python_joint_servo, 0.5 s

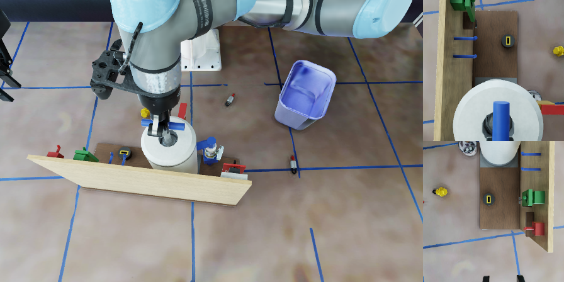R joints 70 -53 118 -135 131 -53, 532 -366 416, 0 0 -100, 99 -16 0, 32. L joints -48 -166 -72 -72 -124 42, 594 -55 356, -1 -7 -100, -99 17 -1, 17. Camera 849 21 817, -42 6 -91, 5 100 4
right.servo_j([1.220, -0.927, 2.053, -2.361, 2.280, -0.930])
right.gripper.move(0.032)
left.servo_j([-0.832, -2.897, -1.258, -1.255, -2.160, 0.740])
left.gripper.move(0.017)

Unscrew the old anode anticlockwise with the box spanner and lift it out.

right.servo_j([1.177, -0.861, 2.011, -2.352, 2.265, -0.879])
right.gripper.move(0.033)
left.servo_j([-0.845, -2.888, -1.318, -1.239, -2.161, 0.717])
left.gripper.move(0.036)
